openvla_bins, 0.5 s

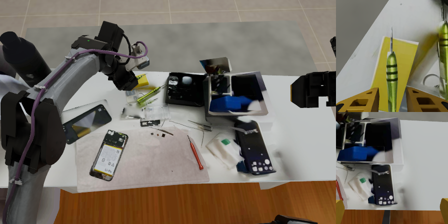R 318 -42 491, -6 -4 100, 100 -3 6, 93. L -126 -107 808, 32 19 93, 57 75 -35, 23. Camera 719, 4 -44 -90

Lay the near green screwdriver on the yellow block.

128 128 128 128 128 128 255 116 124 87 127 127 128 66
